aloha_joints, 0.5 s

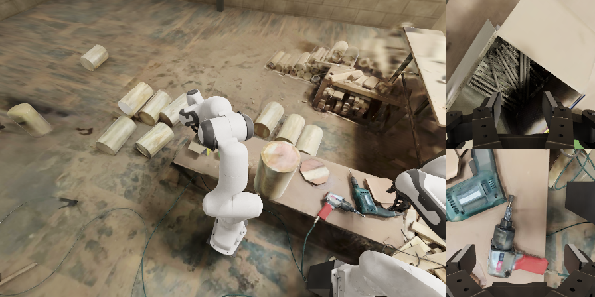R joints 0 -41 0 -154 1 113 44, 325 -320 299, -2 1 -100, -100 -1 2, 85. L joints 22 25 22 -109 -16 125 -26, 449 716 137, -2 -12 -99, 57 -82 9, 41. Camera -280 228 1181, 52 24 -82, 41 -91 -1
[0.389, 0.433, 0.390, -1.911, -0.286, 2.189, -0.459, 0.49, 0.000, -0.709, 0.001, -2.694, 0.009, 1.968, 0.769, 1.00]

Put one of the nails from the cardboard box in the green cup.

[0.357, 0.382, 0.413, -1.969, -0.298, 2.171, -0.614, 0.49, 0.000, -0.709, 0.001, -2.694, 0.009, 1.968, 0.769, 1.00]
